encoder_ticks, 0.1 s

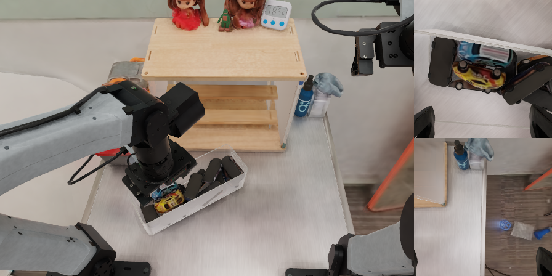R joints -12 77 99 -85 -5 -11, 271 -271 319, 47 0 -88, 1 -100 1, 98. L joints -40 70 50 -65 -3 -84, 160 110 108, 10 -1 -99, 70 -71 8, 78. Camera -158 1 661, 62 4 -78, 4 -100 -2
1911,2919,3174,1081,1987,1919,98,1595,2841,2617,1304,2010,1092,78

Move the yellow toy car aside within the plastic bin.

1911,2919,3174,1081,1987,1919,98,1596,2843,2614,1308,2009,1096,79
